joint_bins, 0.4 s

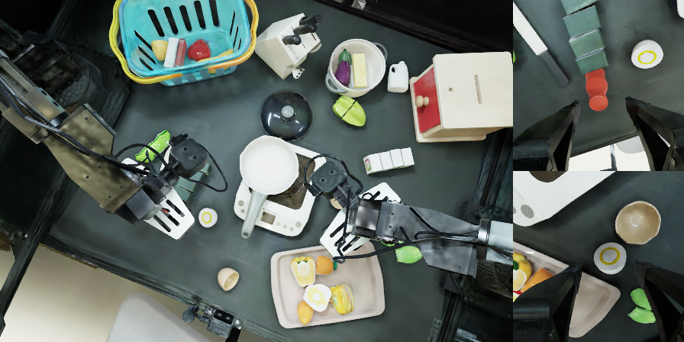R joints 7 3 34 0 51 36, -45 -154 52, 0 2 -100, 88 -47 -1, 52. L joints -25 0 29 0 59 -96, -146 176 87, -1 -2 -100, -34 -94 2, 47. Camera -108 14 706, 14 5 -99, 37 -93 1

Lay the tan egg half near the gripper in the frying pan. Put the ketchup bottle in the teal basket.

128 139 133 128 112 128 217 128 140 136 128 107 128 190
